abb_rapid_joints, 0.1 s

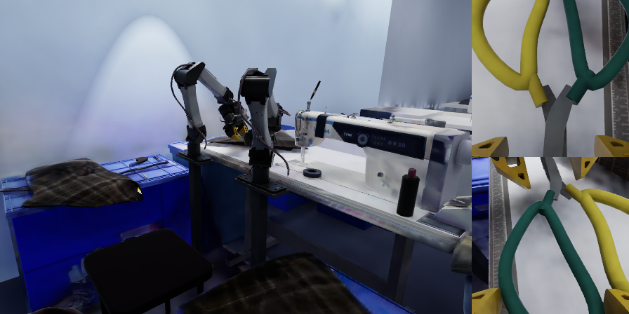R joints 32 65 22 2 -37 -28, 185 8 99, 18 83 -53, 98 -21 0, 59. L joints 4 78 42 -54 45 88, 212 131 93, 7 -70 -71, -99 -11 2, 49. Camera -728 -972 410, 61 74 -28, 77 -63 1
T_ROB_R: MoveAbsJ [32.1,65.3,21.6,2.2,-37.1,-28.3], vmax, fine, tool0;
T_ROB_R: g_MoveTo 59.2;
T_ROB_L: MoveAbsJ [4.4,78.0,42.4,-53.8,45.2,87.8], vmax, fine, tool0;
T_ROB_L: g_MoveTo 48.9;

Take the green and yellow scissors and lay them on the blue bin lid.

T_ROB_R: g_MoveTo 36.4;
T_ROB_L: MoveAbsJ [4.1,78.3,42.2,-53.9,45.2,88.0], vmax, fine, tool0;
T_ROB_L: g_MoveTo 7.6;
